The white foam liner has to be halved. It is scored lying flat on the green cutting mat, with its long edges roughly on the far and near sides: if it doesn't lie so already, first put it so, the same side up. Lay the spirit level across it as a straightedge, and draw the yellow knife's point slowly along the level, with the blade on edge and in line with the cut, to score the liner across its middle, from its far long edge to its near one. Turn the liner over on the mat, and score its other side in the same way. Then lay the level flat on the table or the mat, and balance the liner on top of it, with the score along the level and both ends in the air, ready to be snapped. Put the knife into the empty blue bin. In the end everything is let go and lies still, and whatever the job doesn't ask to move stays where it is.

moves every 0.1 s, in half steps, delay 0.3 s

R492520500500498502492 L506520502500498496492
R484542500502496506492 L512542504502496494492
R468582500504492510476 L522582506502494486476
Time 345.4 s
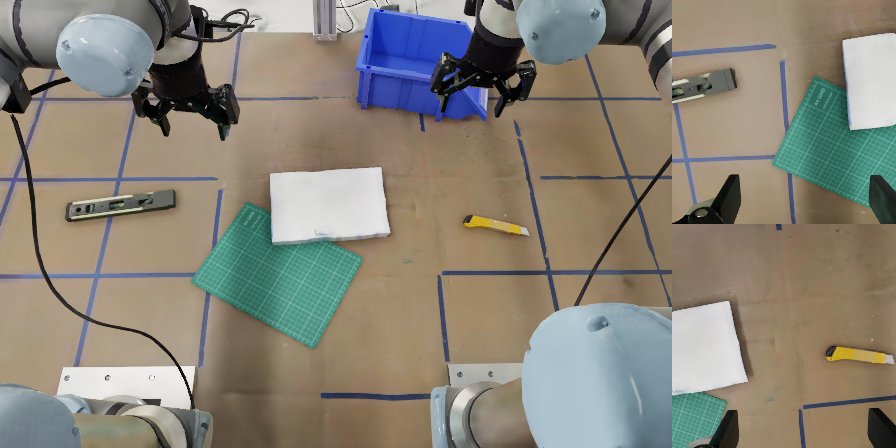C564 R558651373497600493599502489087 L444652361494600494600506495088

R454616500504488514476 L532616510504492482476
R444642499506486518467 L538642512504490476464
R436658497506486520468 L544656512506488474468
R434666497506484520465 L546664512506488472460
R432670497506484522468 L546668512506488472467
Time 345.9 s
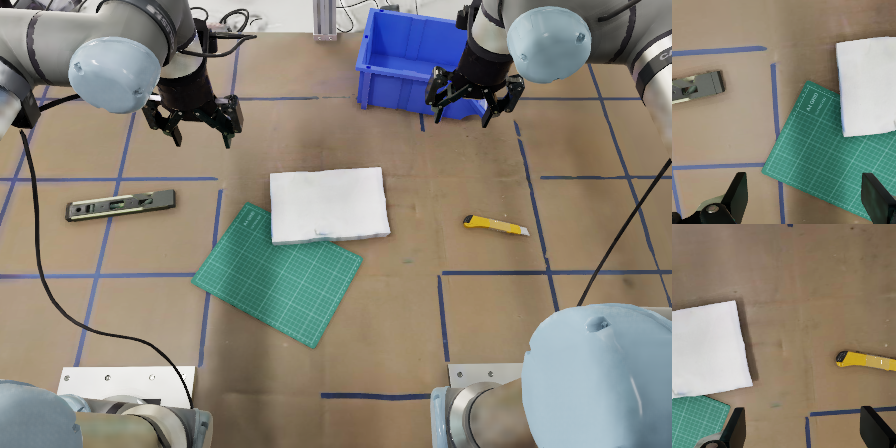C564 R554662373493600495600506493065 L447662362500600495600500497071

R432672495506484522465 L546670512506488472460
R432674495506484522468 L546670512506486472467
R436672495506486520470 L544670512506488474465
R438672495506486518473 L544670510504488476472
R448662496504490514483 L538662508504492482477
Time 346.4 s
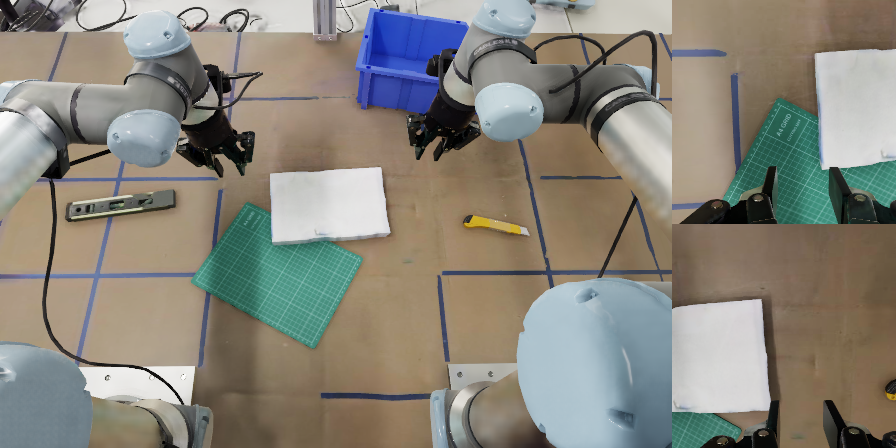C564 R544687373483598497598517501030 L454687364514599499599486503031

R456652496504492510485 L532654504502494486485
R468626496502494506500 L524626502502496492491
R478602496 L516602500500498494500
R486568498 L510568500
R492542498 L508542500
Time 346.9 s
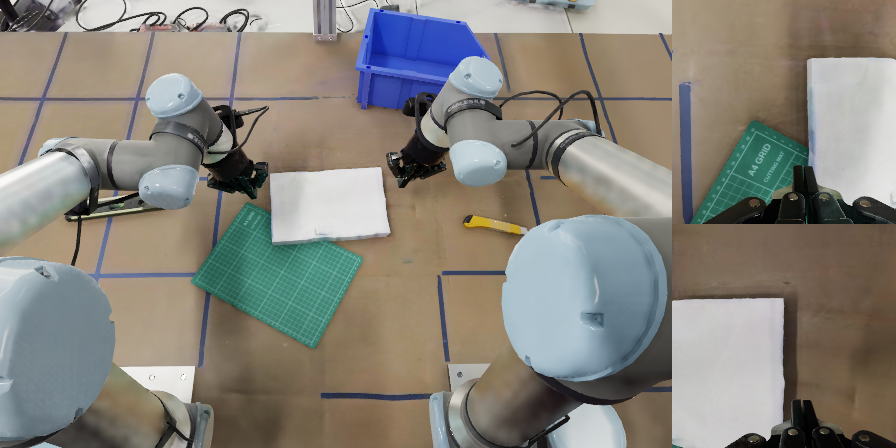C564 R537709372476597498597525507002 L459709366524597502597476507003

R496522498 L504524500
R496512498 L502512500
R498506498 L502506498
hold
hold
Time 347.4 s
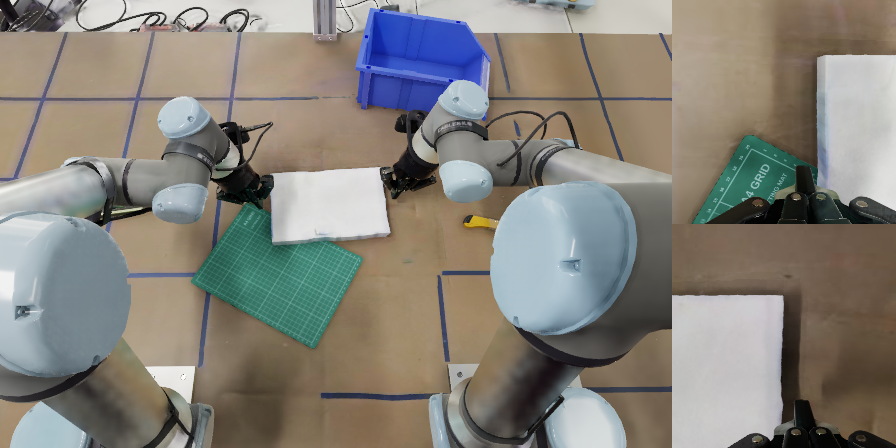C564 R535720372475597498596525508000 L461719366526597502596474508000

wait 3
R500502500 L500502500
R500504500 L500504502
R500508500 L500510502
R500514500 L500514502
R500518500 L500518502
R500520498500502500500 L500520502
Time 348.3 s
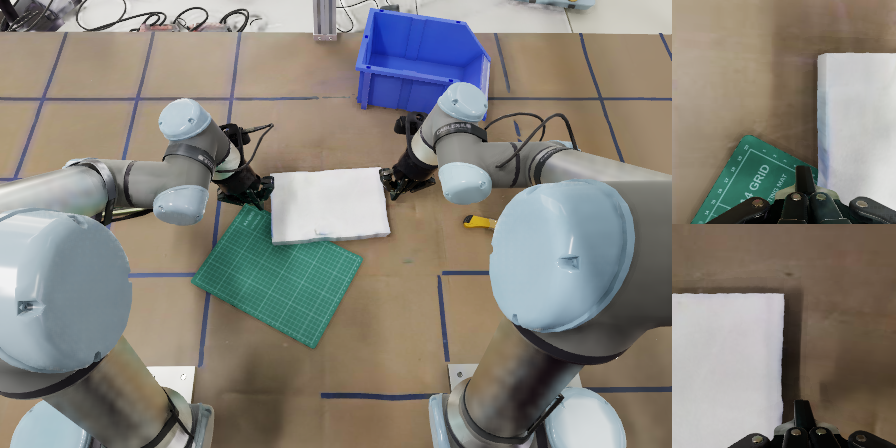C564 R534720372475597498596526508000 L461720366526597502596474508000

R498520498 L502520502
R498520498 L504522502
R492518498 L510518502
R486514498 L514514502
R480510498 L520510502
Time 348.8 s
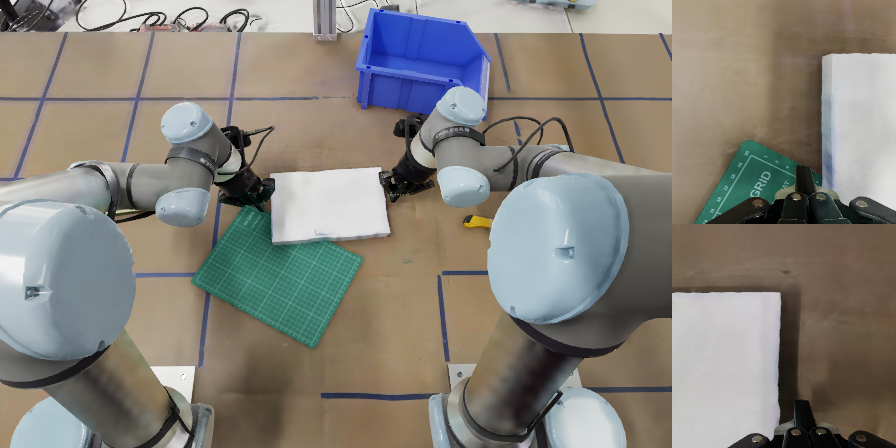C564 R534723372475597498596526508000 L461723366526597502596474508000

R476506498 L522506502
R478502498 L522502504
R480500500 L520500504
R486498502 L514500504
R492498502 L508500504
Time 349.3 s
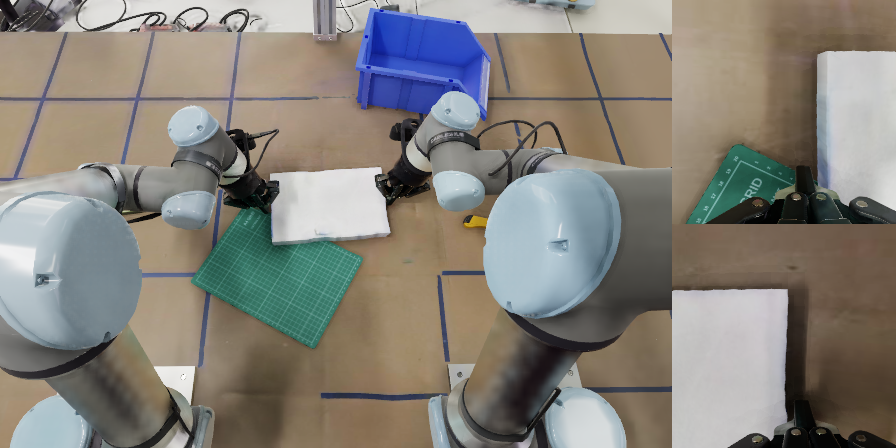C564 R532725371475597498596526507000 L464725366526597502596474508000

R494500502 L506498504
R496500502 L504498502
R496498502 L504498502
R496498502 L504498502
R496498500 L504498502
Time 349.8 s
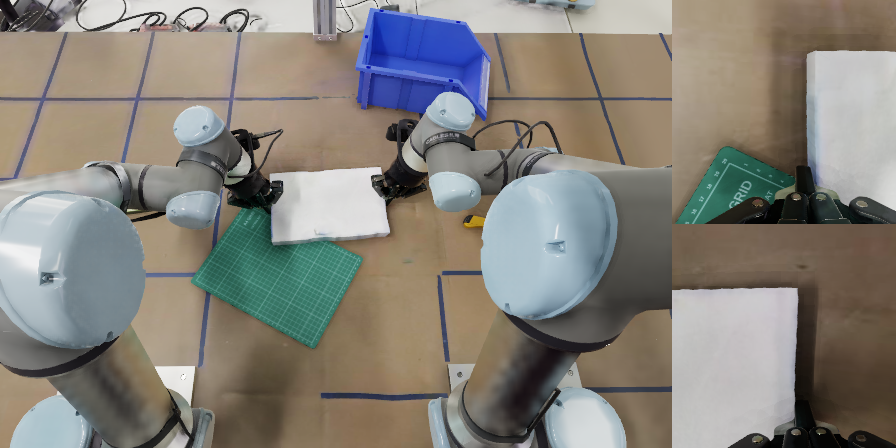C564 R531725371475597498596525507000 L465725367526597502596474508000

R496498500 L504498502
R494484496 L502482498
R492470492 L498468496502502500500
R480444472500504502500 L486444480502506500500
R470424454500506502500 L474422468502508500500
R451428420500512502500 L457428444500512500500
R435440391500516502500 L441440425500516500500
R423460369500518502500 L429460411500518500500
R415476355500520502500 L421476401500520498500
R411486347500522500500 L419486395500522498500
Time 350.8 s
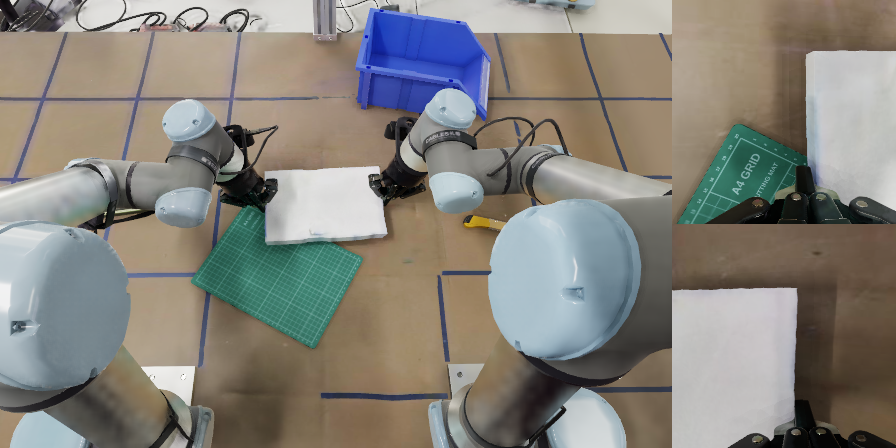C564 R528718366475597498597525505000 L462718363525597501597475505000

R409492343500522500500 L417492393500522498500
R411502347500522500500 L421502395500522498500
R413510353502520500500 L423512397500522498500
R429520381502516502500 L439522415500516498500
R445526407502512502500 L453532434500512500500
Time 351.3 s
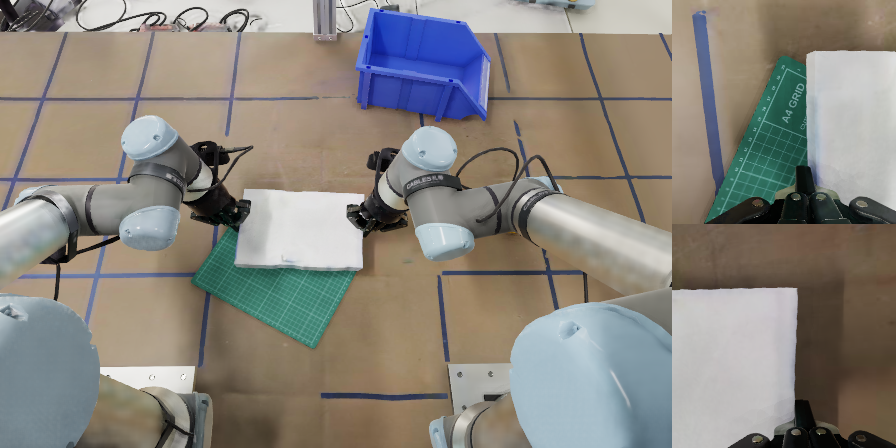C564 R514714342475597501597525493000 L448714347525597498597475494000

R465522442502508502500 L470526456500508500500
R478514466 L484518474
R488508484 L492510486
R492504492 L496504494
R494500498
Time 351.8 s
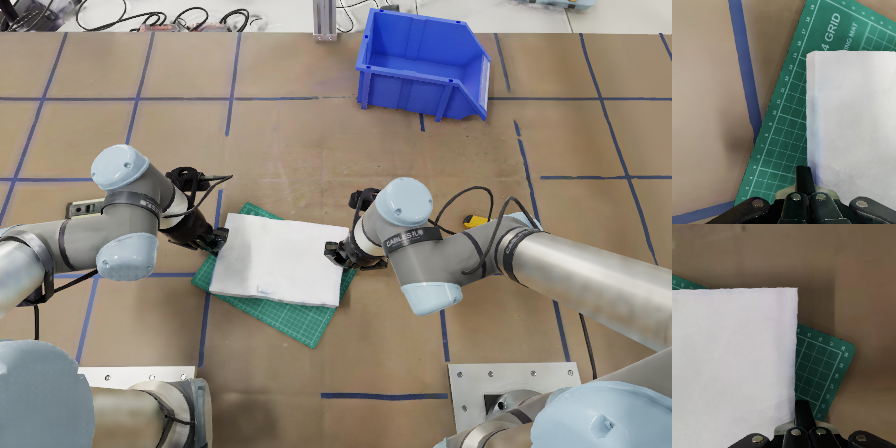C564 R505718327475597503596526487000 L440717336525597496596474487000

R496498500
hold
hold
R498504500 L502506498
R498512500 L502512498
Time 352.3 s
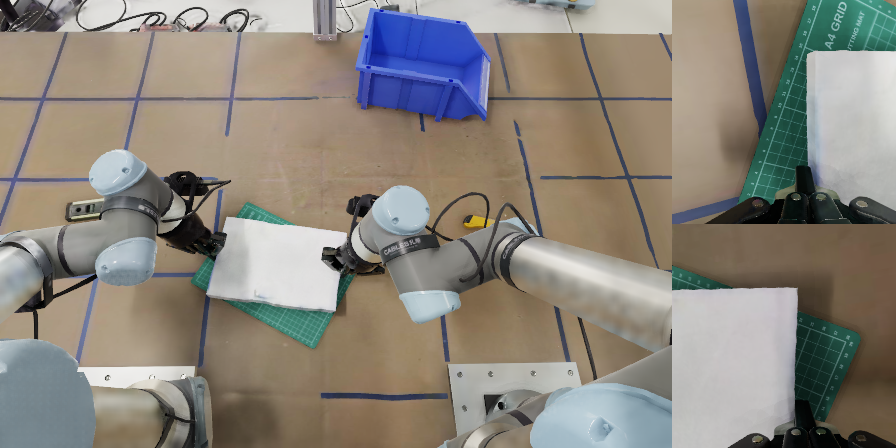C564 R505718326475597504596526486000 L440718335525597496596475487000

R496522500 L502522496
R496530500 L500530496
R496530500 L500532496
R496528500 L500530498
R498522502 L502524498
R498516502 L502518498
R498510502 L502512498
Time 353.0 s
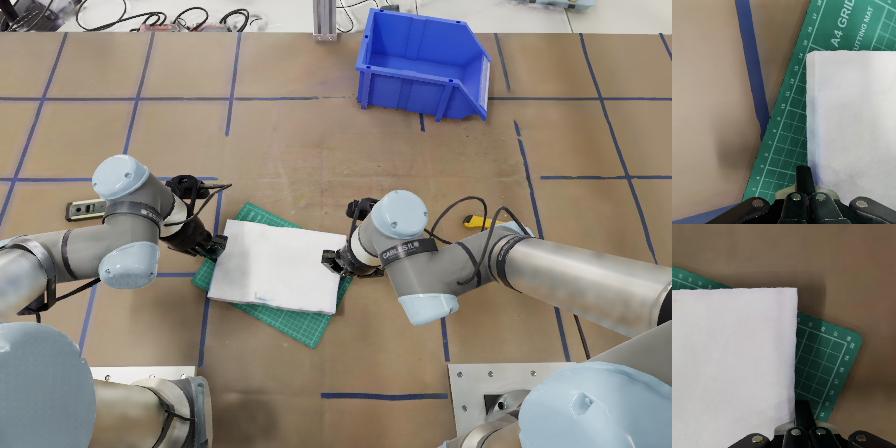C564 R505722326475597503596526486000 L440721335525597496596475487000

R498504502 L502508498
L502504498
hold
hold
hold
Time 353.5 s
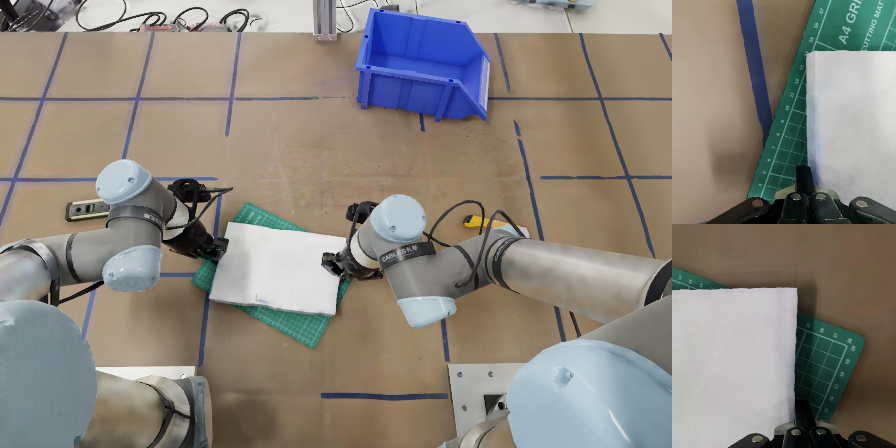C564 R505724326475597503596526486000 L440724335525597496596475487000

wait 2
R500498502 L500500500
R504498502 L498500500
R518494500 L488500502
R530490498 L478498502
R536452496 L470476504
R538416496 L466454504
R562402513500520492514 L462424510502504500500
R586400527502542484506 L458402514502508502500
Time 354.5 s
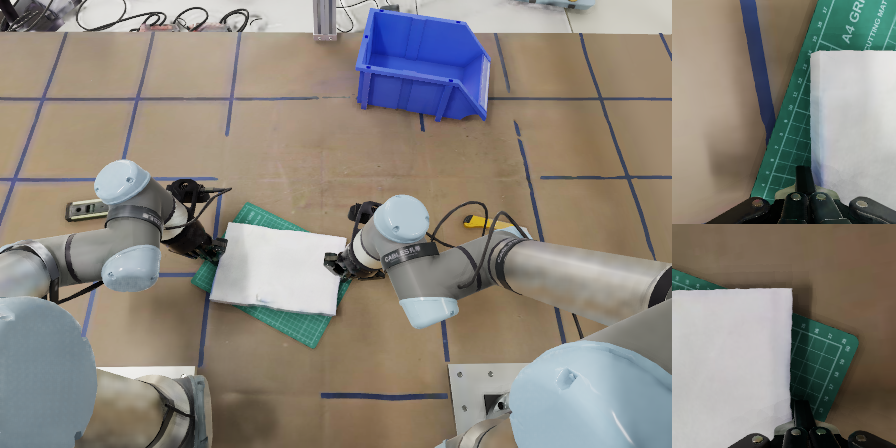C564 R507723325474597504596526486000 L438724335525597496596474487000

R614424547504564474513 L440410531506528504514
R633448559504582468513 L420424545508548508512
R645468565506592464508 L403448559510564510522
R653480569506598462513 L393466569512576512522
R655486571506602460515 L387480573512582514525
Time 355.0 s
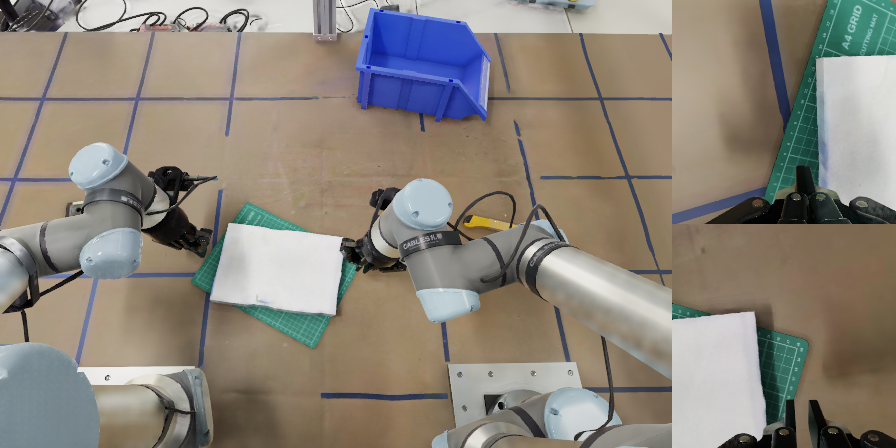C564 R518711329482598508593519469006 L432713337524597496595475480000

R657488571506602460514 L383488577514584514519
R657490571506602460514 L383492577514586514525
R657492571506602460514 L381494579514586514520
R657492571506604460514 L381494579514586514525
R657492571506604460514 L381494581514586514520
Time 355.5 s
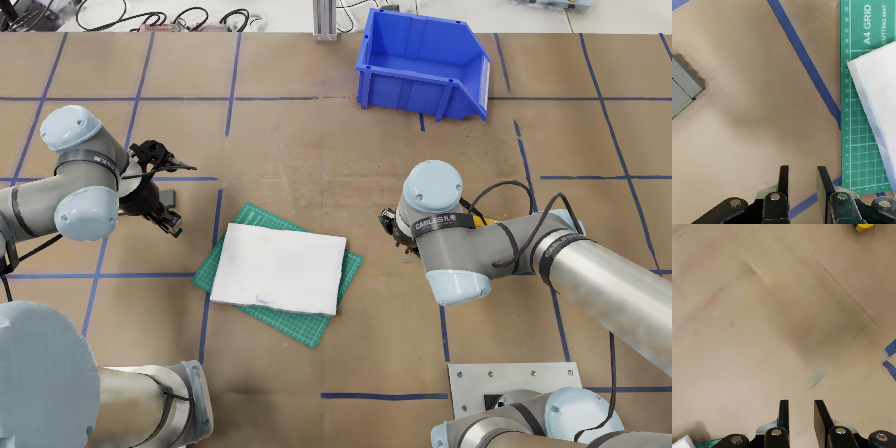C564 R541709339509599513568504427026 L416709348516599494580484442027

R657492569506604460515 L381496581512586514525
R657492569506602460514 L381496581512586514520
R663504565506600460511 L387518575512582514518
R671516562506598460510 L393540571512576512513
R658554539504576470496 L422566551508556510505
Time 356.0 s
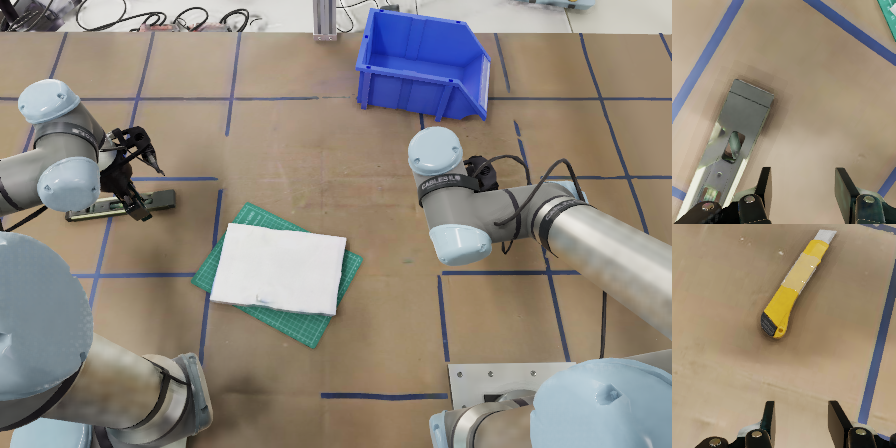C564 R565708350534594504520497402041 L398708360506600496547493412052

R644586519504552478500 L448588536506538506500
R604590505502530486493 L470582520504520504500
R570584499502516492493 L484572508502510502500
R540558496500508496500 L492550502
R520536498 L494530500
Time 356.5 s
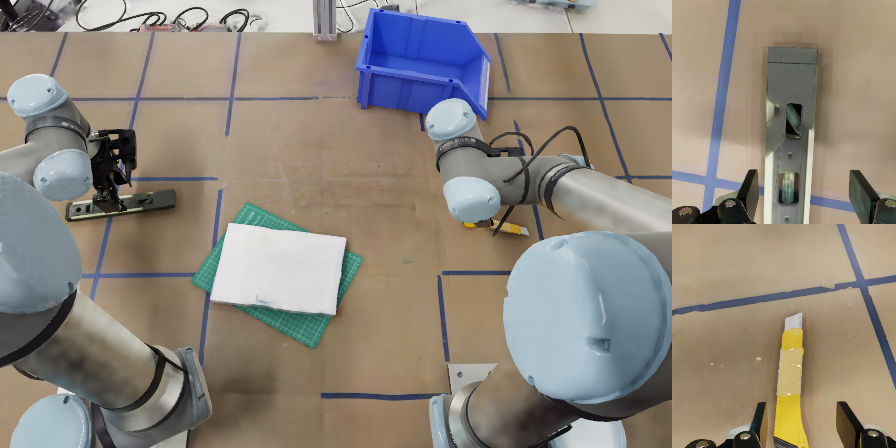C564 R588715356547587489479499402044 L386716369501600500518500402064

R510518498 L496516500
R506508500 L496508500
R504504500 L498504500
hold
hold
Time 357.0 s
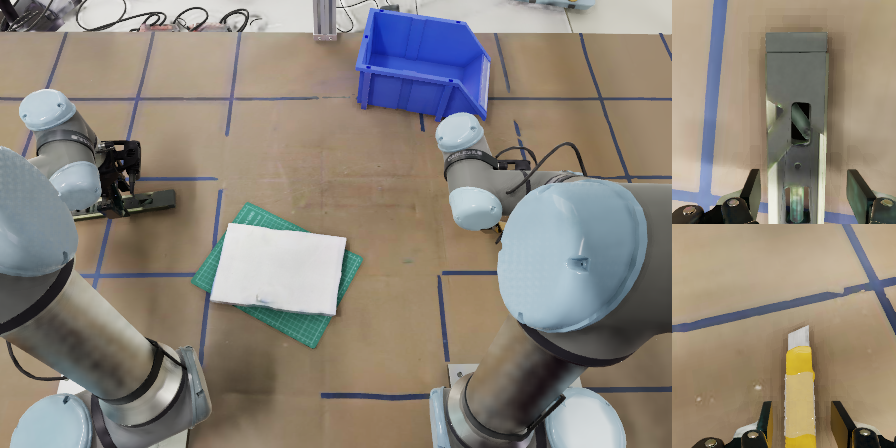C564 R592722356548587488476500403043 L385722369500600500516500401062

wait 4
R502500498 L500500500
L498502502
R504502498
R504502498 L498504504
R506504498 L498504504
R506504498 L498504506500498500500
R506504496 L498504506
R506504496 L498504506
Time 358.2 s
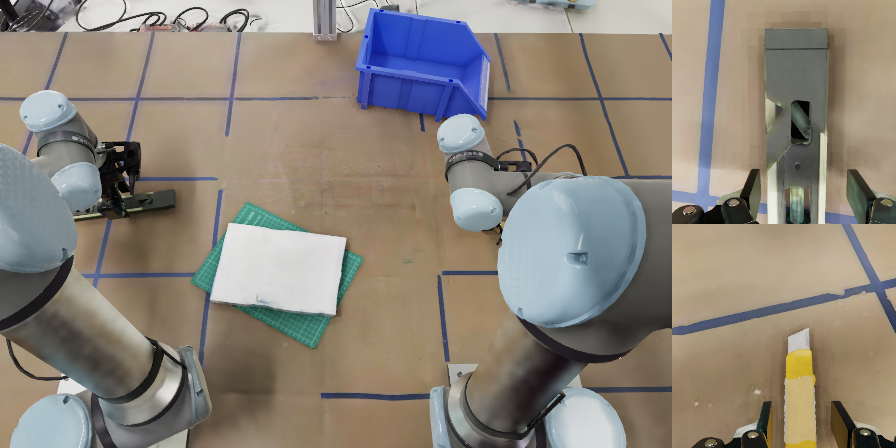C564 R593723356549587488476500403043 L385723369500600500516500401062

R504504496 L498504504
R504504498 L498504504
R502506500 L498504502
R502506500 L498506502
R500508500 L498506502
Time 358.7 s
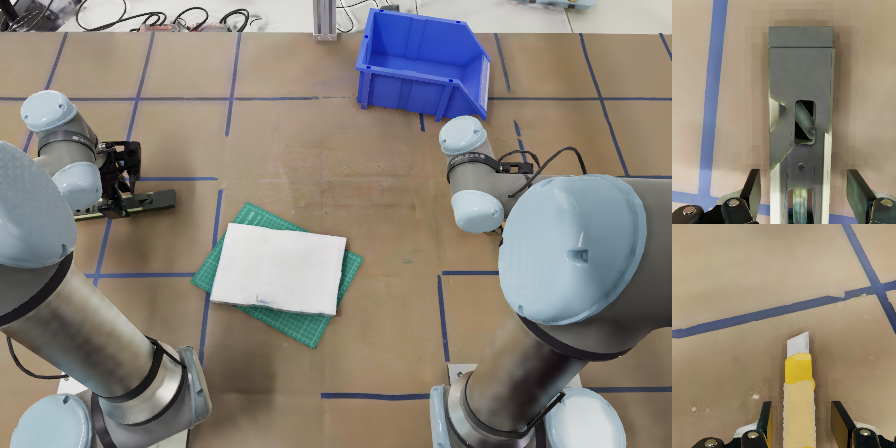C564 R594723355549587488476500403043 L385724369500600500517500401062

R500508500 L500508502
R500508500 L500508500
R500506500 L500508500
R500506500 L500508500
R500506500 L500506500
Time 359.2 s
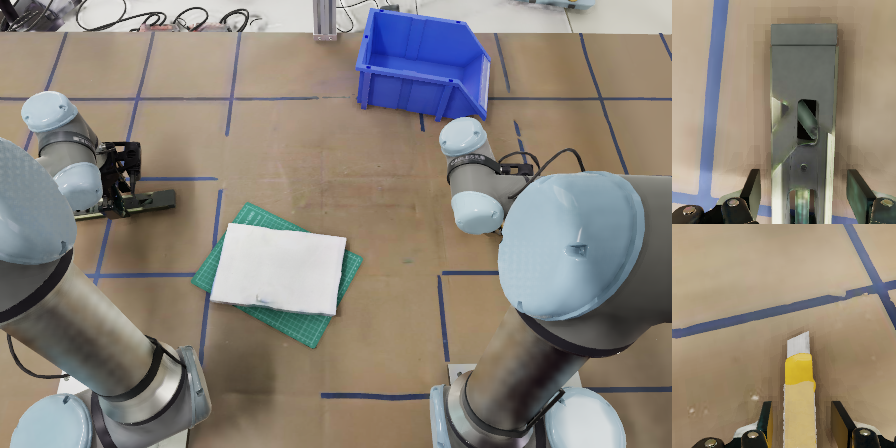C564 R594724355549587488476500403043 L384725370500600500517500401062

R500506500 L500504500
R500506500
R500506500
R500506500
R500506500
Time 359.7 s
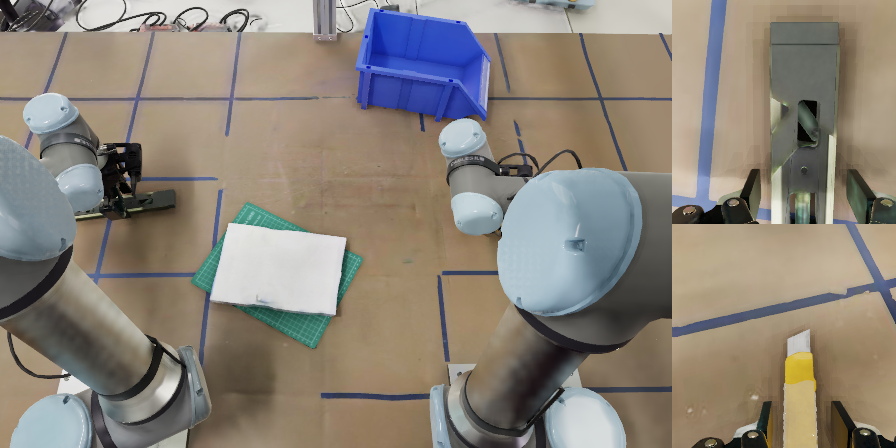C564 R594725355549587488476500403043 L384726370500600500517500401062

R500506500
R500508500
R500506500
R500508500
R500508500
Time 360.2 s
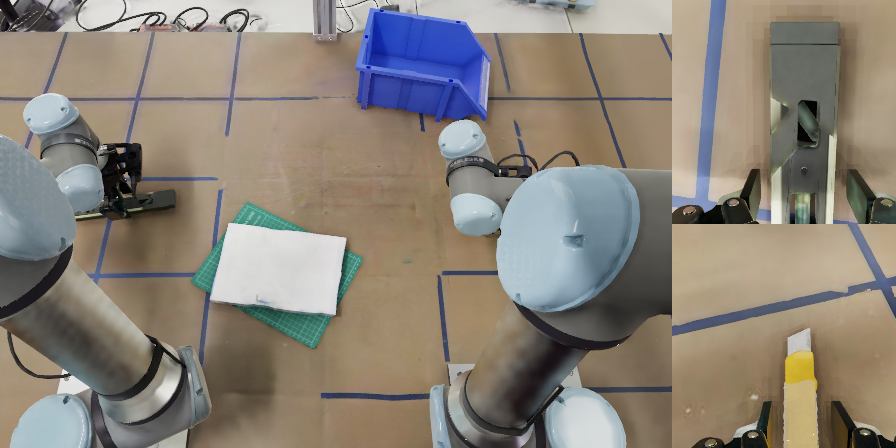C564 R594726355549587488476500403043 L384726370500600500517500401062

R500506500
R500500500
hold
R500498500
R498496500
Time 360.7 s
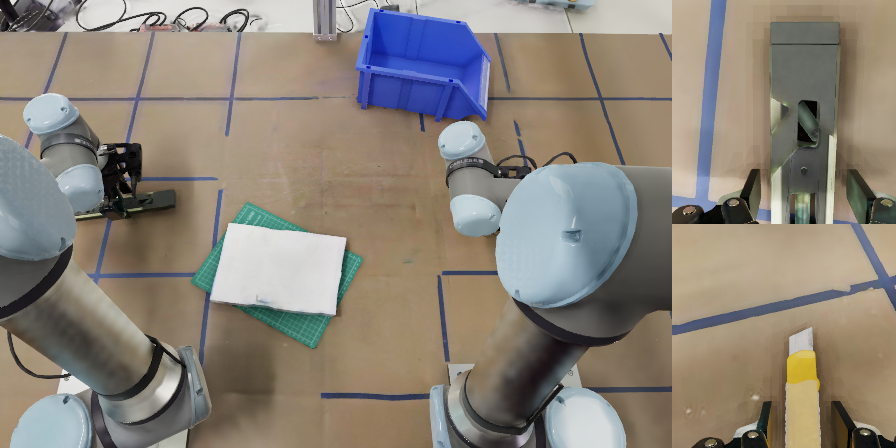C564 R594726356549586488476500403043 L384726370500600500517500401062

hold
R498496502
R498494502
R500496502502500500460 L500500500500500500460
R500496502502500500460 L500500500500500500460
R500498500502500500460 L500500500500500500460
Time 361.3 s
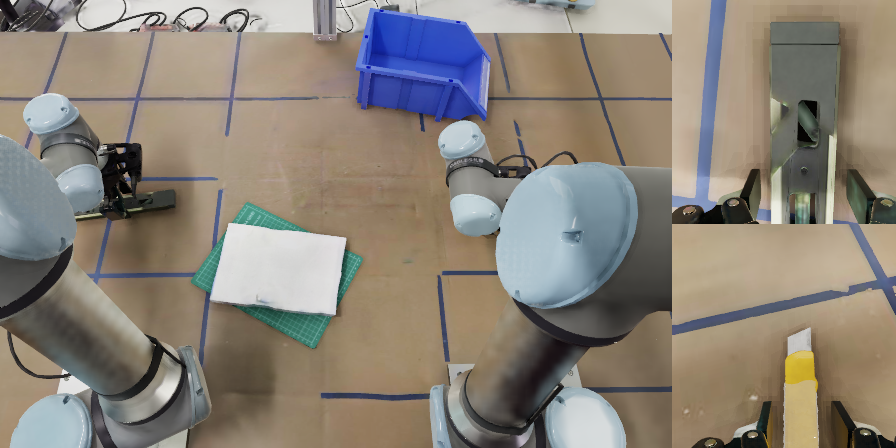C564 R594726355549586487476499403043 L384726370500600500517500401062

hold
R500502498500500500471 L500500500500500500460
R500502498500500500478 L500500500500500500460
R500502500500500500478 L500500500500500500460
R500502500498500500478 L500500500500500500460
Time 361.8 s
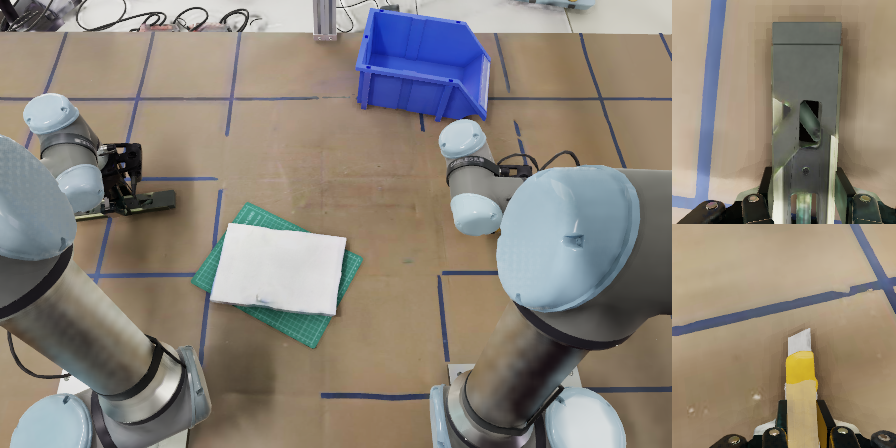C564 R594725356549587488476500403022 L384726370500600500517500401044

hold
hold
hold
hold
hold
hold
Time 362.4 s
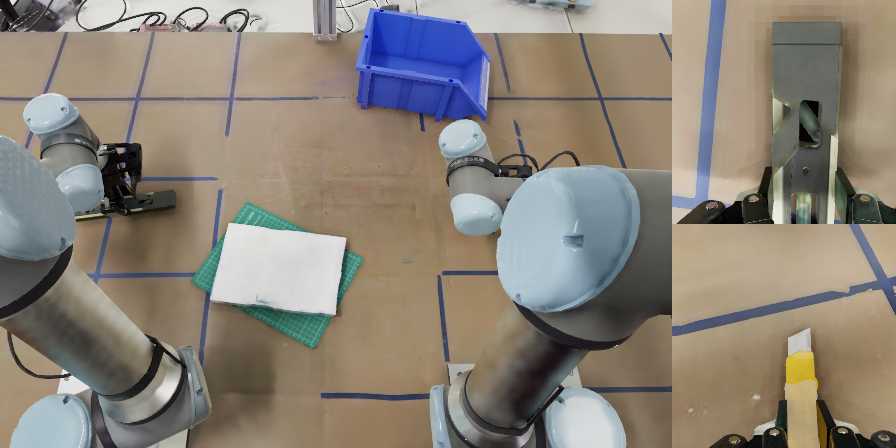C564 R594725356549587488476500403022 L384726370500600500517500401044

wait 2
R500482498 L500482500
R500464498 L500466500
R492426498502498502490 L506430498500498500490
R486390500506498506490 L512400496500494500490
R442388493516490524490 L548396480500478500490
R398394487524484542490 L584400467500462500490
R354418481533476560490 L620424451500446500490
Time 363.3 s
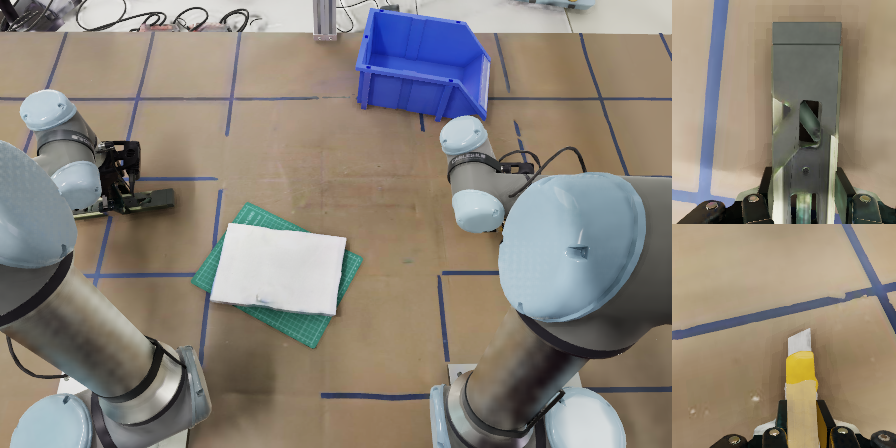C564 R594720355548587488476499403022 L385721369500600500517500402044

R322440474539472572490 L647444439502436500490
R302456472545468580490 L665462429500428500490
R290464472547466584490 L673472426500424500490
R286468472549464586490 L677476424500422500490
R284468470549464588490 L679480424500422500490
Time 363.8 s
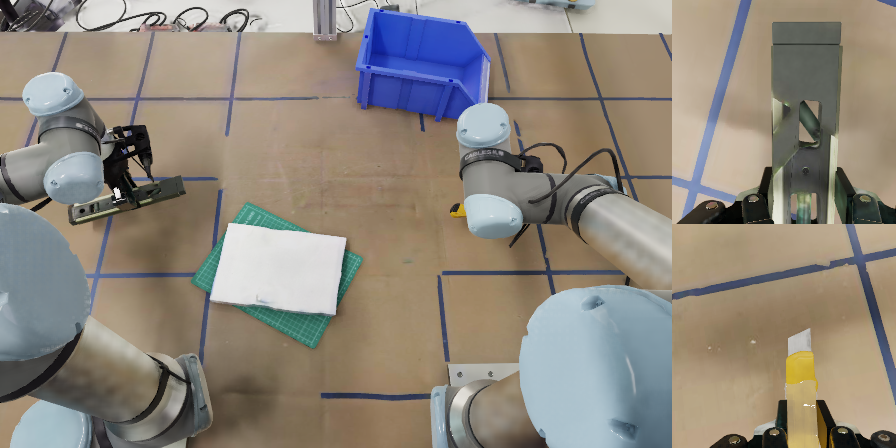C564 R575708353523597505485508402022 L400709363500600500540500409044

R284468470549464588490 L679480422500420500490
R284466468549464588490 L681480422500420500490
R284466466549464588490 L681480422500420500490
R284464466549466588490 L681480422500420500490
R286464462549466588490 L681482422500420500490
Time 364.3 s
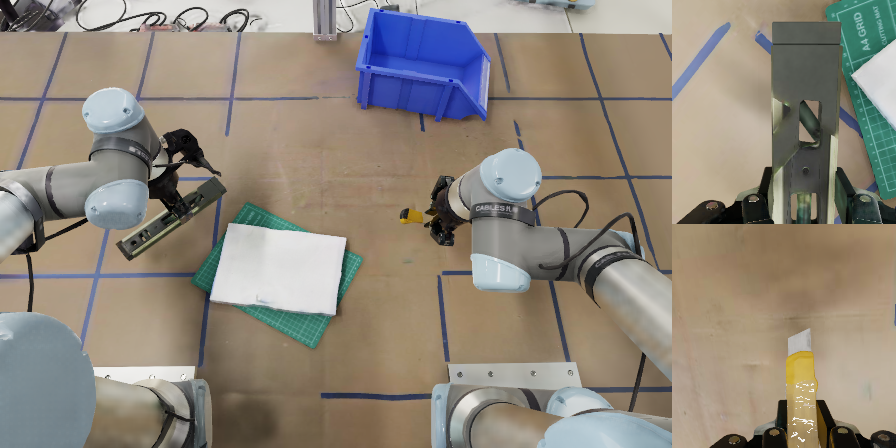C564 R546704349480594527493526404022 L424706353500600500571500429044

R294464462547466586490 L679482422500420500490
R338470465535472566490 L637484441500440500490
R362474465529476558490 L614486451500450500490
R378478467526478550490 L596488459500458500490
R412484473520484536490 L568492471500470500490
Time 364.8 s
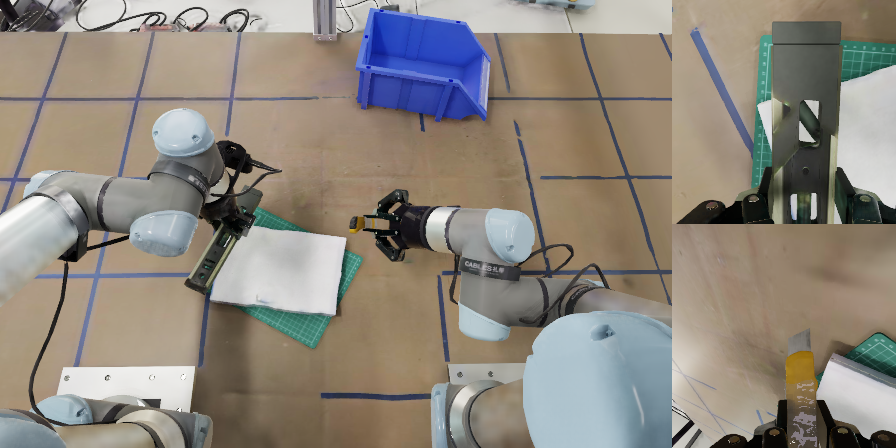C564 R512700346434563541492549413022 L454703341500600500595500468044

R442490479514488524490 L546494480500480500490
R468494488508494514490 L526496488500488500490
R484496492504496506490 L514498494
R492498496 L508500498
R496498498 L504500500
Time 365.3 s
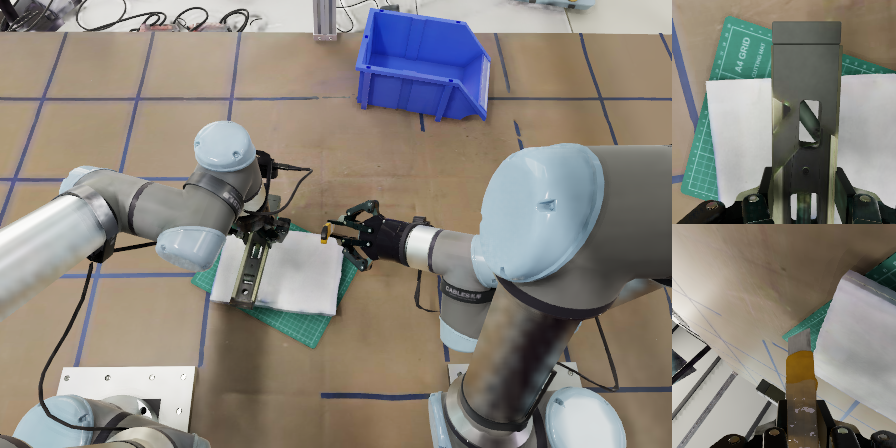C564 R498697342419543540489556418022 L465701336500600500599500485044

hold
hold
hold
hold
L500514500
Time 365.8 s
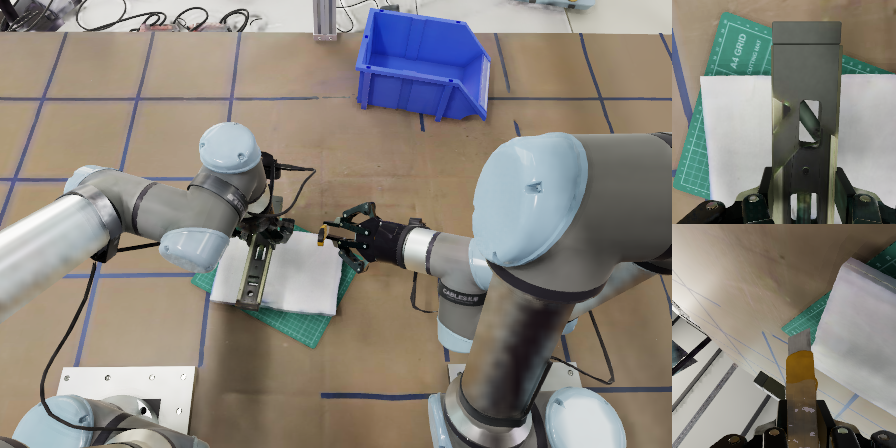C564 R497697341418542540489556418022 L466701335500600500599500487044

L498526500
L498554498
L498576496
L498588496
L498592496
L498580496
L498566496
